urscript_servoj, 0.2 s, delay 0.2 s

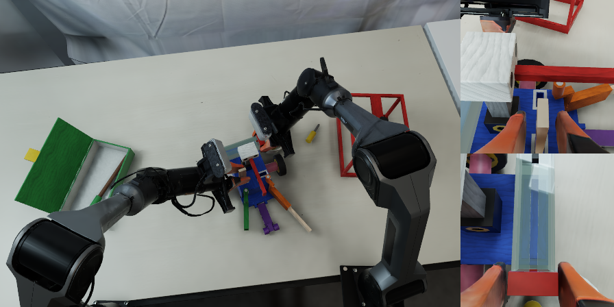R joints 12 121 -83 37 64 -109, 365 -97 75, -11 51 -86, 98 22 0, 31. L joints -25 106 -47 74 -41 -43, 274 -38 106, 18 -83 -53, -97 -23 2, 19. Camera 9 -5 867, 39 -1 -92, -12 -99 -4
servoj([0.2156, 2.1189, -1.4551, 0.6480, 1.1132, -1.9034]) # right
rq_move(175) # right
servoj([-0.4279, 1.8510, -0.8137, 1.2931, -0.7106, -0.7579]) # left
rq_move(206) # left

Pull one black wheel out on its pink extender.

rq_move(255) # right
servoj([-0.3832, 1.7891, -0.7748, 1.3796, -0.7207, -0.8112]) # left
rq_move(196) # left
